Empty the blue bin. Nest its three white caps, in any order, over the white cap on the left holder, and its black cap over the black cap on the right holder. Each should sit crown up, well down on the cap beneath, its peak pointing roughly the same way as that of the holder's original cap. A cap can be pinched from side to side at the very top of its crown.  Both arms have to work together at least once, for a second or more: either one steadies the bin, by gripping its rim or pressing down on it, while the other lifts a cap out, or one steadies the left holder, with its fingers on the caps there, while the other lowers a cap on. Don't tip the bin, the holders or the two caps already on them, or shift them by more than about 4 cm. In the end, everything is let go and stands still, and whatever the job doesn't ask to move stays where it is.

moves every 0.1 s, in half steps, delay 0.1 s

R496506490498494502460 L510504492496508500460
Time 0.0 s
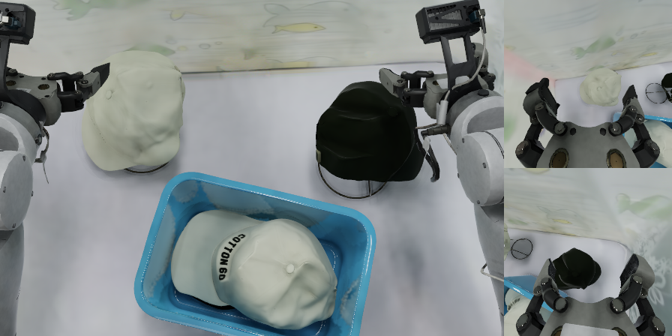C574 R558678345486560579598498519121e590689237 L434668339507555583600502490121e416685230

R493514478494486502460 L519508485494514502460
R490530455486474503460 L536514468488528503460
R485542437482464505461e562486467 L552520452480540505460e446472497
R486550423478458503473e576478463 L561524445478546507466e436462503
R490556415474454499487 L563528439477552513480
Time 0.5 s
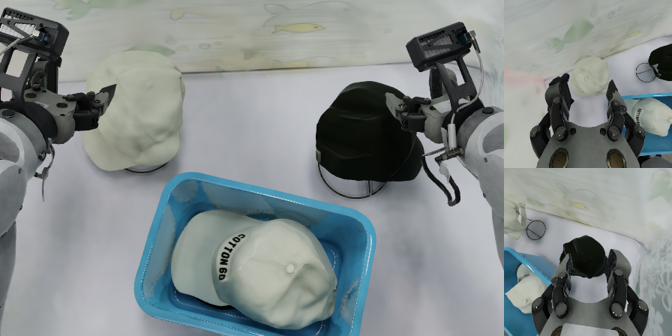C574 R552686333462567563589507546052e597688232 L446672330528566570592501461050e409680230

R486558415472454501500 L569530437475554515493
R486558417472456501500e553470482 L569528439477552517500e429420525
R484558415472456499500e557462489 L565530441479552523500e440414533
R488562413470454495500 L565532439481552525500
R486556419472458495500 L567530439483552525500
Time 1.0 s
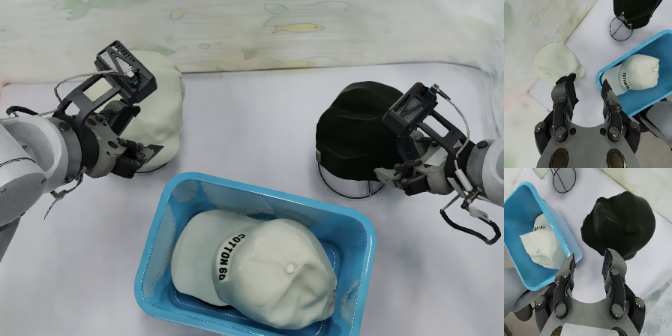C574 R545700310442578522561524575050e609681228 L466680313543583535562501422044e397664237

R485548429474462495500e541450514 L569530439485554527500e493416558
R492536450482474495500e535456514 L567528441489554530500e507412562
R501524470490484496500 L565528441491552530500
R501510486494492498500 L569528439493552530500
R500504496e518474507 L571530439495554532500e557424567
